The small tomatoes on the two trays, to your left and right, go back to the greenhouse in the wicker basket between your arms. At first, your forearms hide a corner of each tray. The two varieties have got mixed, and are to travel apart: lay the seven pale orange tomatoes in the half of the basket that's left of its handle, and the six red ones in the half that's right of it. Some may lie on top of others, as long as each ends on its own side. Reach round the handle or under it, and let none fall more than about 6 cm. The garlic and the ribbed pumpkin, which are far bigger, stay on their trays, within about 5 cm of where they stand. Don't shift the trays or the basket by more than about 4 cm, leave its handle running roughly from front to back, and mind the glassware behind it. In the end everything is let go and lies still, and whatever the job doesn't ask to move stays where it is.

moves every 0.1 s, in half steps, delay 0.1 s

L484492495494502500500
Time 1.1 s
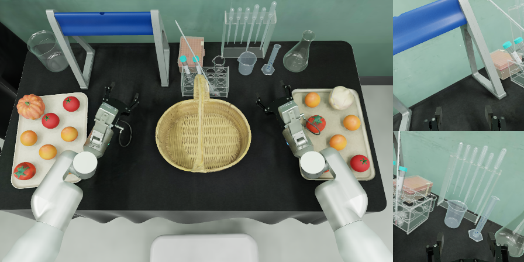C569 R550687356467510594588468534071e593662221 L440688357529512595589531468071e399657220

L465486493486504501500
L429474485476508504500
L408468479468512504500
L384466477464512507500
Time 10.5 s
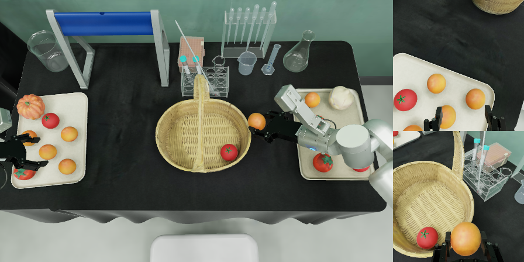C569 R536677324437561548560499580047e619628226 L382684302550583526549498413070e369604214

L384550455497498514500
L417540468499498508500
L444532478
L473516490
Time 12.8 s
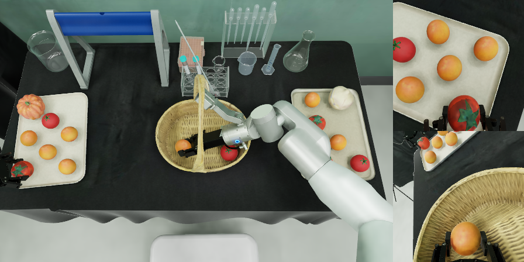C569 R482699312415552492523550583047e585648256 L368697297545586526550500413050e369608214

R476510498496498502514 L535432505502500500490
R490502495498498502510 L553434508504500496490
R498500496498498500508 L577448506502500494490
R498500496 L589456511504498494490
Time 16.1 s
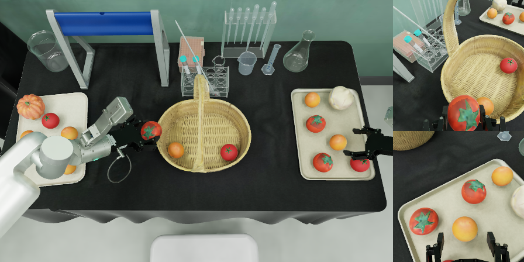C569 R604697316439571535550500587070e622622223 L467676318565561546560496420050e379633224

R473556512 L589512511484486477490
R483534507500500500460 L605528510482486473490
R492512503500500500460 L607540512482486475490
R502502500500500500460 L609552510480488479490
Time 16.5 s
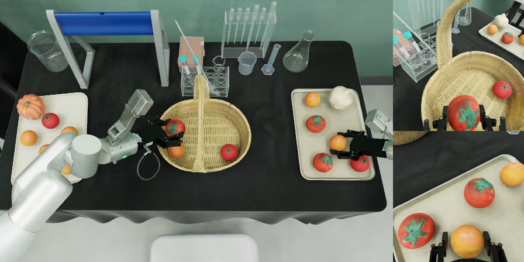C569 R600704318438571535550500587050e620626225 L486681322569555547567478429050e390647229

R502500500500500500460 L607556512483488481490
R502500500498502500460 L604556516485490485490
R502500500498502498460 L600554519485492489490
R502486498 L586542518489494493490
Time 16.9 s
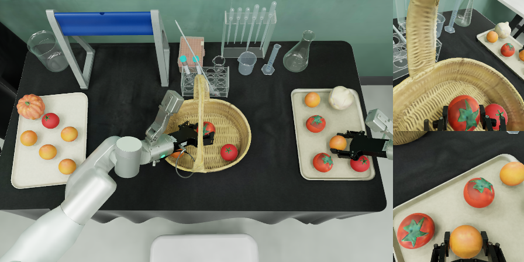C569 R600704318439571535550501587050e620626225 L507694325570554546569463438050e407658234

R504470498 L571530517492496495490
R498442498 L553522514494496498490
R488420499502500502490 L541516513
R468416500504502504490 L523508506498500498514
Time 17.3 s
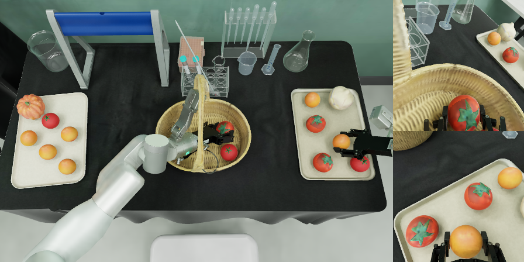C569 R600695317439571535551501586050e622621222 L519699328570555546570459441050e418662238

R452422500 L506502502500500498510
R424436500502502504490 L500498502500500500507
R406444503504504504490
R392462500502502504490 L481488493502500500500
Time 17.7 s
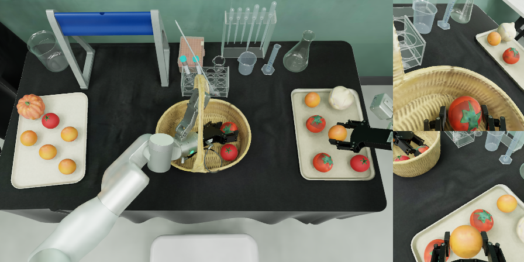C569 R586681318438568539554500584050e624614217 L519699328570555545570459441059e418662238

R386472503502502504490 L461480487504500500500
R382484503504502506490 L422466478506502504500
R378488503504502506490 L397452470510504505500
R378496501502502506490 L378440475513506509500
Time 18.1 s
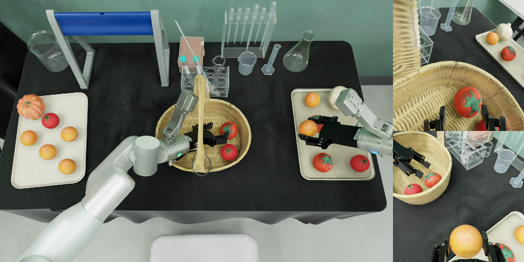C569 R563678319438566543557500582050e624615218 L506692324570554547570463438059e407658234

R376496503502502506490 L372440474513510513500
R390498502502502506490 L364442482513512515500
R400496500502500506490 L361448486513512517500e407416459
R428500499 L355460495511506519512e420414454
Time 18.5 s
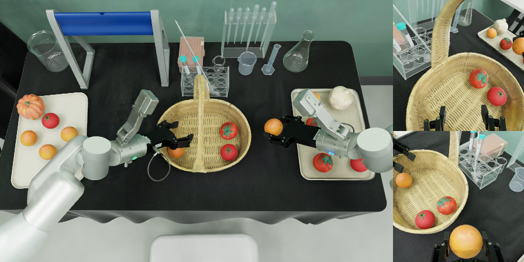C569 R542678321437563546559500581050e622622222 L479680320569556546566476429059e387644226

R446498498500500504490 L355472495507500519512
R474498500 L360486510497478518507
R490500497 L367494524491456519500
L376500533491452517500
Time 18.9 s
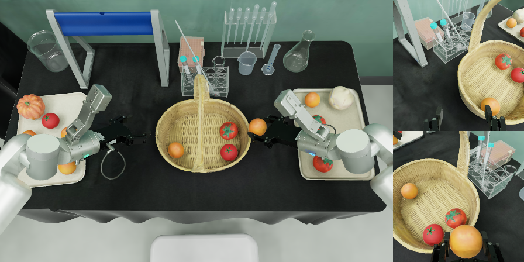C569 R535677321436562546559500581050e620626225 L450676323553564555580485441069e376631218

L379502541491454517500
L377506543491452517500
L379508541493450515500
L380516527493450515500
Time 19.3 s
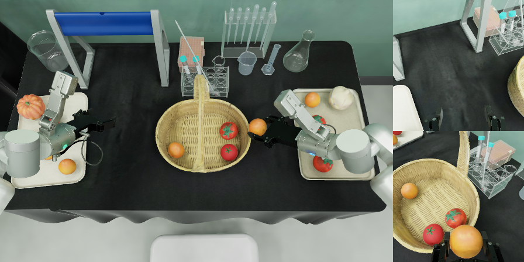C569 R535677321436562546559501581050e620626225 L424677332522573565597494475069e376631216

L379520515491450515500
L380528503491450515500
L383534497491450515500e508512505
L393544492491452513500e509512513
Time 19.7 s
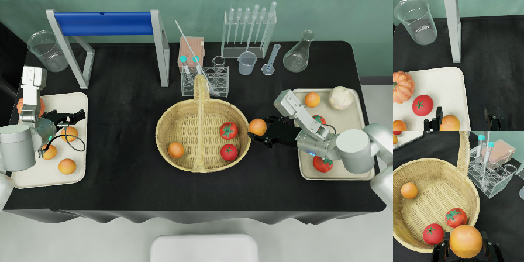C569 R535677321436562546559501581050e620626225 L398683333488578562599505513069e380637218

L398544498493456515500
L430542501494472506500
L454534505496486502500
L474516504500494502500
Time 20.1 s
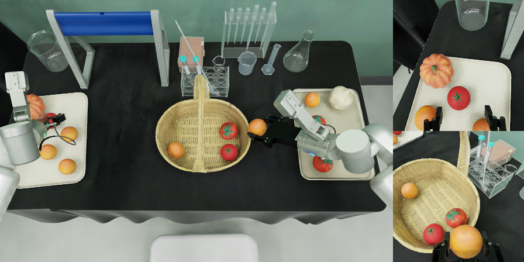C569 R535677321436562546559501581050e620626225 L381691333470579554593513534069e382640220

L494506502
hold
hold
hold
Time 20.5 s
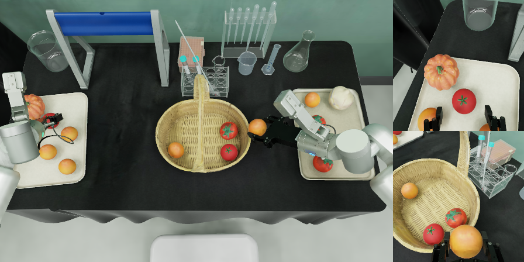C569 R535677321436562546559501581050e619627226 L381691333470578554593513534069e382640221

R480502500498502504490 L494526506
R460502501494502506490 L489548517
R428512499489504513490 L491558519
R408518507489506517490 L492554523
R394534504487504517490 L495532512498500498460
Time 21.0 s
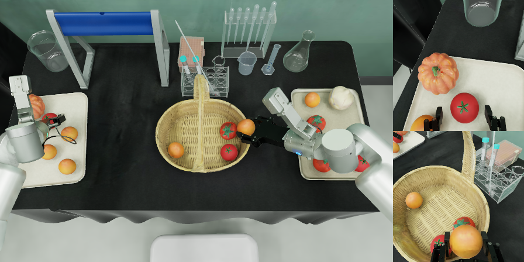C569 R522680321433559545562510578050e614634230 L378702337469578554593513534069e384642222

R390542506485506517490 L498510504500500498460
R388550508485506517490 L500496504500500500460
R390554510487504515490 L500498500500500500460
R397552512489504511490 L502498502500500500460
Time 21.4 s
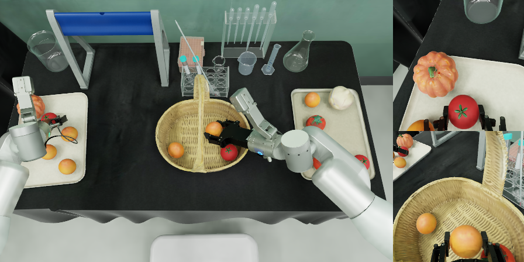C569 R500690323429556542563525573050e601648238 L378703337470579554593513534048e384643224

R399548514489504509490 L502500502500500500460
R413538513492502507490 L502486500
R429530513494502506490 L504472496
R447522512 L512446495
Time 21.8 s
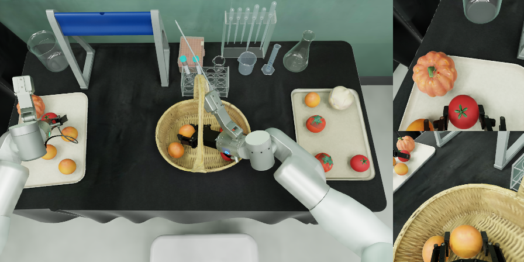C569 R483698326427555540564533570050e588656244 L379700337470579554593512534048e384642223

R459518509 L519436491
R479506508500500500514 L539428491504516498490
R494500504500500500510 L553430490508532495490
R502500504500500500508 L563442487508538495490
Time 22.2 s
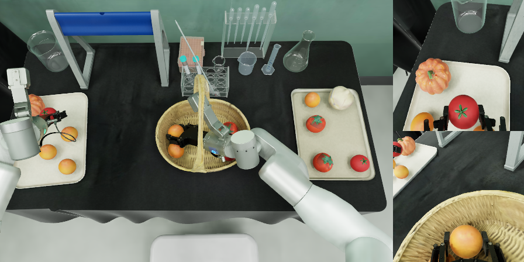C569 R477700327427555540563533570059e583658246 L387687335479578559597509523048e380637221

L571454483506538498490
R522490498 L581466484506538498490e469440482
R544480493502500500500 L585472486506538496490e473444488
R581464490506500498500 L587482483504540496490
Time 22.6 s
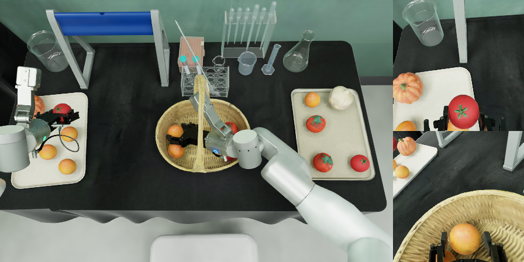C569 R481698326427555540563533570059e588655244 L404679333499575566600505495048e374627216

R607452482508498495500 L589486485506540496490
R629442486509498491500 L589492485506540496490
R635440486509496489500 L591496483506540496490
R642442491511496489500e586430445 L591496487506538494490
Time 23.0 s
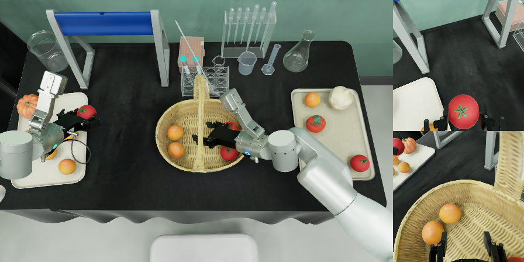C569 R504687322428555541562526574059e604646236 L423676330522572566594502466048e373623216

R644448493513496487500e576424442 L591498487506538494490
R646458497511498483500 L593498489508538493490
R648462501508498479500 L593498489508538493490
R646476521500498474511 L593500489506538494490
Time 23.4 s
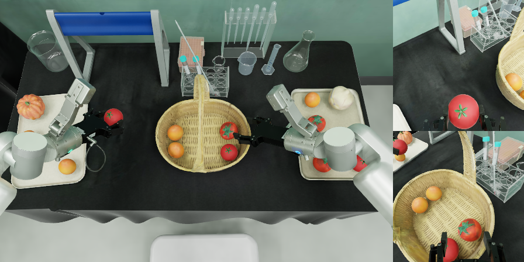C569 R533678321432560543562515577059e617632228 L443676327543568559580500441047e374626219

R646486543493500466511 L591500489506538494490
R637496566493502464507 L580498492506534494490
R628504579493502466500 L568500493506528494490
R615520586492502469500 L550500496504520496490
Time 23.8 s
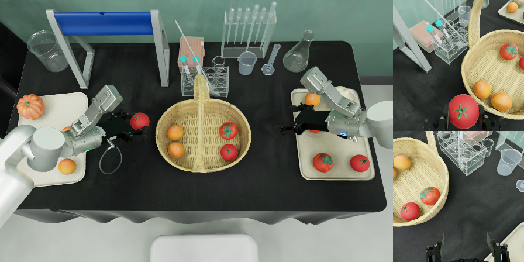C569 R562679331450578538563503578070e618624232 L459677324560564549563500422047e377630224

R611530590492502469500 L536500495502514498490
R596542581492502471500 L518496501502506498490
R588550576492502473500 L506498502
R562546551495500480500
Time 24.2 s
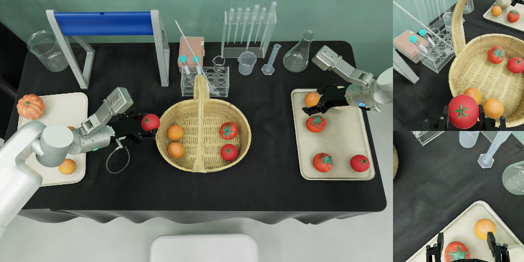C569 R584688347469590532563494577070e612624246 L463677324563563545558500419047e378632227

R541536533497500490500
R521520512
R506506502
hold
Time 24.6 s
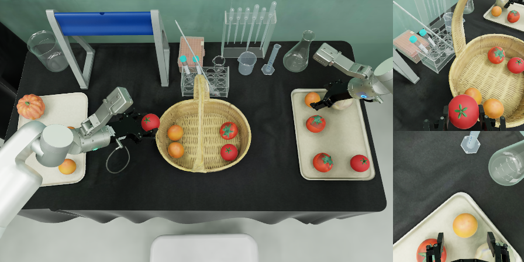C569 R589693351473591531563492577070e607625253 L464677324564562545558500419047e379632227

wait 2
R498524504 L514498495494496496490
R495548510 L525496490486490495490
R491560509 L549498480475482492490
R491560509 L566500475467476486490
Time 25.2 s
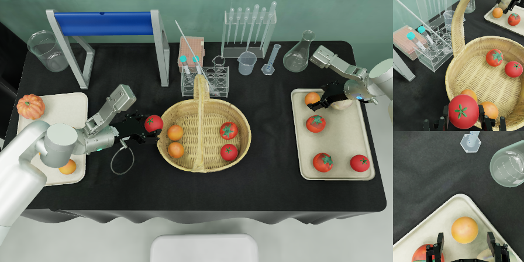C569 R588700353473591532563491578070e604626254 L468677322562565544565489425047e383638228

R494536504500502500460 L578512466461474485490
R498514500498502500460 L580520466459474485490
R502502500500500500460 L586530463459476485490
R502500500500500500460 L586538465459476485490e597572505
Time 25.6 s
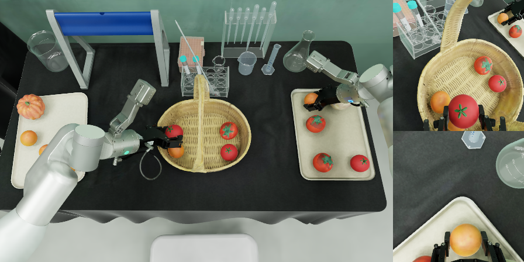C569 R587704354473591531563492577049e602628256 L484682315560572535576463446047e397652231

R502500500500500500460 L586550465459480487490e577546508
R502502500500500500460 L578562466461484493490
R502488498 L570554471467488492490
R502472498 L560552471473494494490e520502521
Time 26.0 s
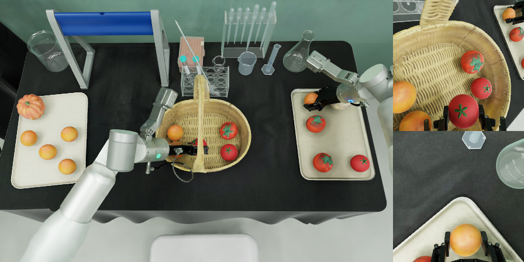C569 R587704354473591531563492577049e603628256 L500692309562575523578445470047e412662233

R498448496 L543542481482496497490e496488526
R493432492502500502490 L525536486488500503490
R477422488507498510490 L512518493494500502514
R464418481511496517490 L504504498498500500510e479484520
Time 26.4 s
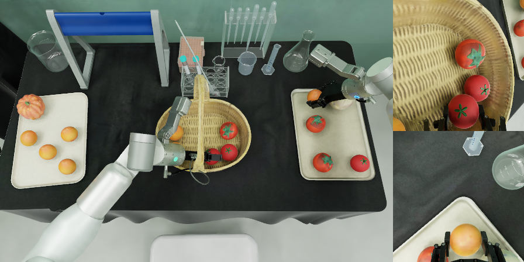C569 R584692352470590533563493577049e607625252 L507699305563576516577441477049e414661236

R448430472511496517490 L498500502500500500508e470478522
R437444467509498517490 L492504503
R419460458509496519490 L483486507504502504500
R414472456511496519490 L467468513508504503500
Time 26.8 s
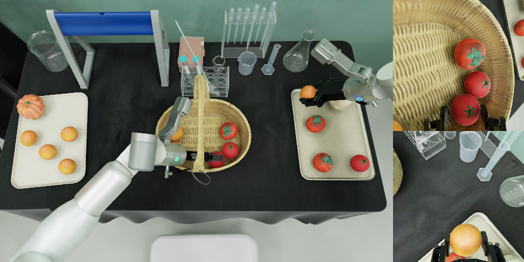C569 R571679346458582539563496578049e613625243 L506698306562577516578442476056e408657239

R408488451509496519490 L438442527518510505500e429446521
R406494451509496519490 L414426537527514508500e407424523
R408500451509496519490 L387426547535516511500
R408504451509496519490 L381432543539520511500
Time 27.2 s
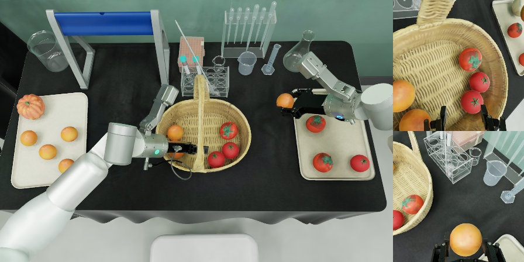C569 R551676337445571544561498579049e616628235 L491684312562575523576450458056e396647239

R418506456507496516490 L371452544541520511500e401402469
R429506461507496514490 L369466540541522509500e403388459
R450502472507496512490 L352488535533518512514
R464504477503498508490 L344500532525512512514
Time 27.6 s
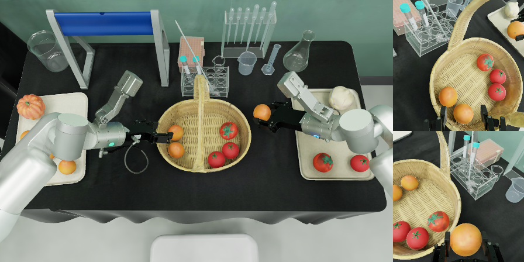C569 R537677329437563546559500581049e616631230 L466676320563570534570470435062e380630233

R483502491 L341508522517506513508
R494498496 L342510512513504513500
L342516504511504513500
L345522496511506511500
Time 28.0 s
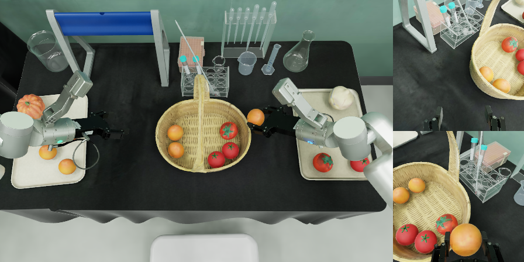C569 R535678328437562546560501580049e616632229 L435677324559570540568484428069e372617224

L345534492511506511500
L345540490511504511500
L359550489509504511500
L369558490509504511500
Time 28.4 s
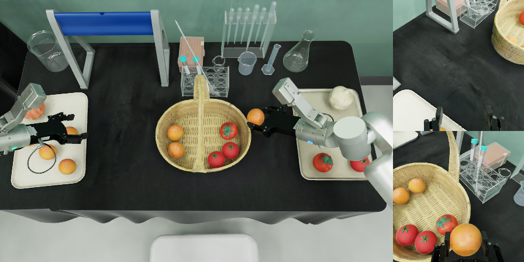C569 R535677328437562547560501580049e616632229 L405684323556571544564496424069e370612220

L407552491506502506500
L437544493
L471522494
L488508495
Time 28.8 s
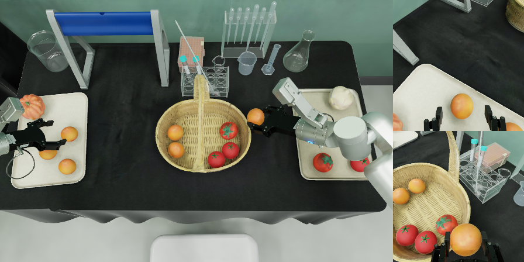C569 R535677328437562547560501580049e616632229 L391693323554571546564500423069e371615221

L498500496
L498498496
L498498496
L498498496
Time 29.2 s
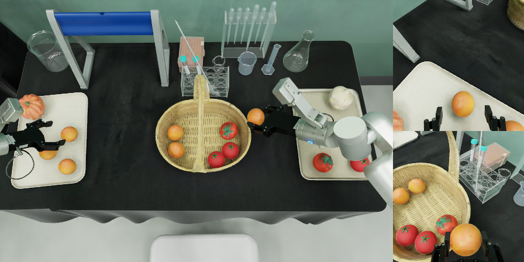C569 R535677328437562547560501580049e617632229 L391693323554571545564500423069e371615221

L498498498
hold
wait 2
R479502492492498507490 L508522505
R458504481487498511490 L517544513
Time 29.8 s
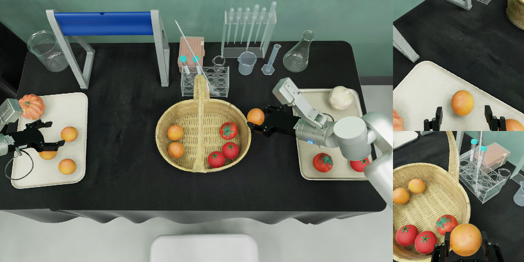C569 R534677327435561545559503580049e615634230 L391694323554571545564501423069e371617222

R427512467475498520490 L523556516
R405518457466496527490 L523554518
R394530454462494527490 L513532513500500500460
R394538452460496525490 L504510506500500500460
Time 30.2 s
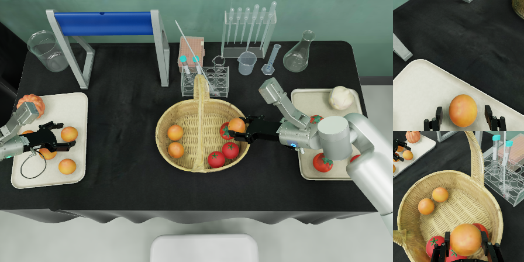C569 R516681320424558530555531578049e610641234 L396704326555571545563500423057e373622225

R396548450457494521490 L498498502500500500460
R398554450455492517490 L500500500500500500460
R415552458461490511490 L500500502500500500460
R429546465468490506490 L500500502500500502460
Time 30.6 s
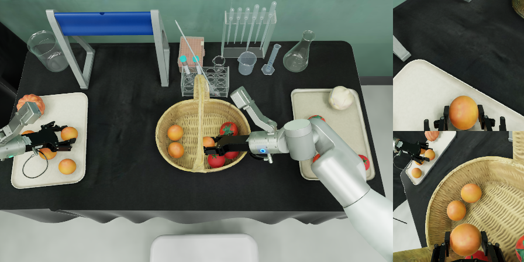C569 R497691310417555509546559566049e599650240 L395704326555571545563500423046e374622225

R450536476474494504490 L500484500
R460528479480494501490 L498466496
R479514490490496501514 L502440496
R490502495496498500510e501488514 L512422493502500498490
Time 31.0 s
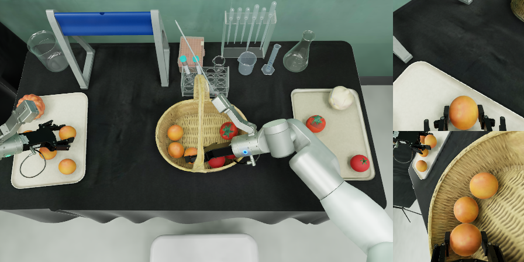C569 R489697306416554499543568559049e592653244 L396698325554571544564500423046e372618223

R498500498500498500508e509484511 L536418495
R504504500 L552424492504502498490
R521490506504500498500 L584438492504506496490
R537476515506500496500 L598452491504506498490
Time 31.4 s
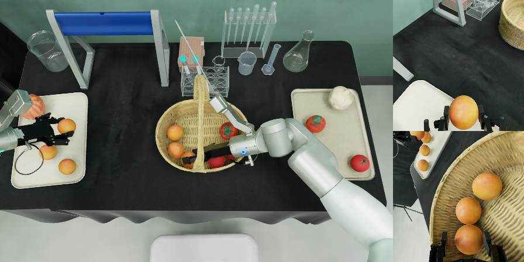C569 R490696306416554499543568560058e595650245 L406682324556569546563500423046e370611219

R568452529516502493500 L614464491504506496490
R591438539523502490500 L616474493502504496490
R614436546531502488500e573426482 L620486493502506496490
R622438547535504485500e572422475 L624488495504506496490
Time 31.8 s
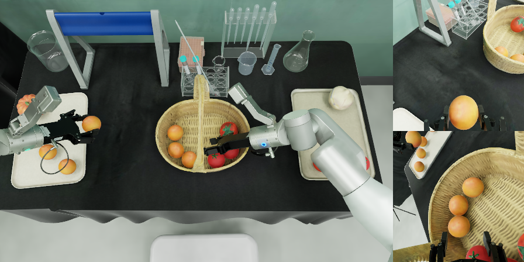C569 R507685313419558509547555569058e604642242 L429677323559567546561500421046e370611219

R632456544535504481500 L622494495506504496490
R634464544535504483500 L626496493506506494490
R640478542529506484512 L612500490502506494490
R643490537521506484512 L598502491502506496490
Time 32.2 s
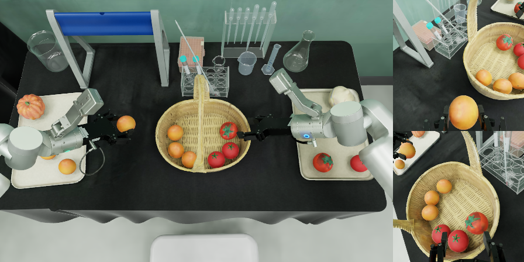C569 R534677322427563526554531578063e616629235 L452676322562563546559500419046e372618224

R647504529517506483507 L572500497
R650512521515508483500 L554500494e515534513
R647526513513508483500 L526498498e508522503
R647540509511506483500 L510500497
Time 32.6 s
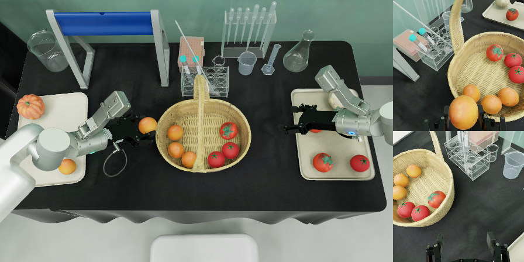C569 R564679328436567538560513579070e621622228 L463676321564562545558501418046e375624227

R633556504511506485500
R621566503511508485500
R584562500505506490500
R556550500502504494500
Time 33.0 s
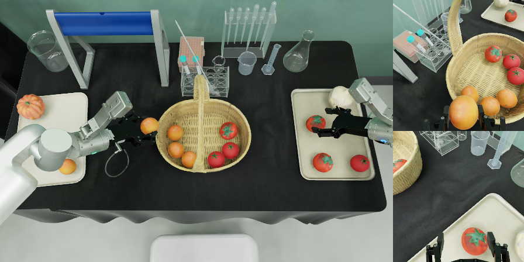C569 R588690330445570546564501577070e622620224 L463676321564562545558501418046e375625227

R524528498
R506512496
R498502498
hold
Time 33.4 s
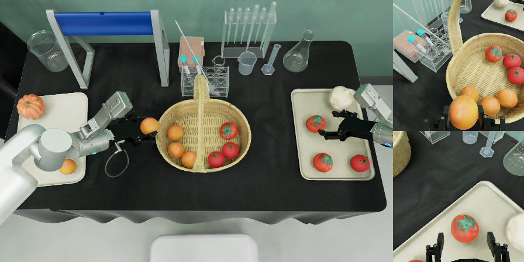C569 R591693330446570546565500576070e622621225 L463677321563563545558501418046e375625227

hold
hold
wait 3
R490522507 L520500500498506500490
R481544513 L538502501496514502490
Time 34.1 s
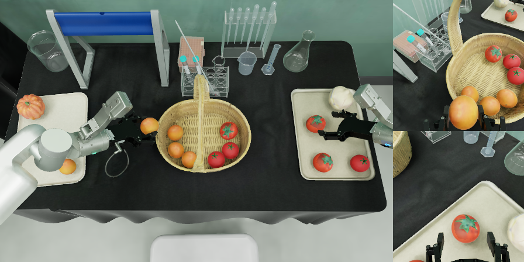C569 R590694330446570546565500576070e621623226 L464677321564563544557500418046e377627230

R475556516 L564514501492526507490
R477556516 L580528500489532511490
R487534509498500500460 L588546499487532511490
R494512502498500500460 L580562500487530511490
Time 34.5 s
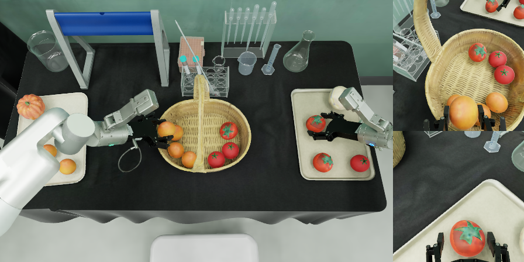C569 R586704333445570545564500577056e619627229 L479684321566571525538497408046e385633241

R502500502500500500460 L562566497487522511490
R500500500500500500460 L548560498491516509490
R500500500500500500460 L532548500494512506490
R500500500500500500460 L524538498494508504490
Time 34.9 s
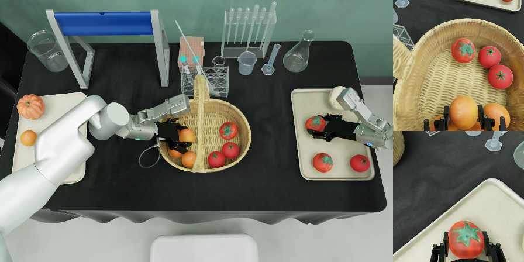C569 R586704333445570545564500577052e618628230 L489697320564576511526492404046e394637252

R502488500 L512520499496504502514
R502474498 L504506500500502500510
R502450496 L500498502500502500508
R500436494
